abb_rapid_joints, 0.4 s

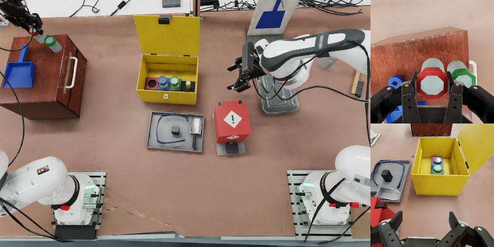R joints -41 31 76 -138 44 170 -102, 455 -149 171, 7 70 -71, 99 -10 0, 88. L joints 28 23 -18 -88 9 107 16, 647 675 295, -1 1 -100, -15 -99 -1, 46. Camera -39 5 1038, 32 4 -95, -1 -100 -5
T_ROB_R: MoveAbsJ [-40.9,30.6,75.9,-138.3,44.1,170.1,-101.6], vmax, fine, tool0;
T_ROB_R: g_MoveTo 88.4;
T_ROB_L: MoveAbsJ [28.4,22.7,-18.4,-88.5,8.7,107.4,16.1], vmax, fine, tool0;
T_ROB_L: g_MoveTo 45.9;

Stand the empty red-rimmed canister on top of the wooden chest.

T_ROB_R: g_MoveTo 87.9;
T_ROB_L: MoveAbsJ [28.3,26.2,-18.3,-87.3,8.9,110.3,16.2], vmax, fine, tool0;
T_ROB_L: g_MoveTo 6.0;
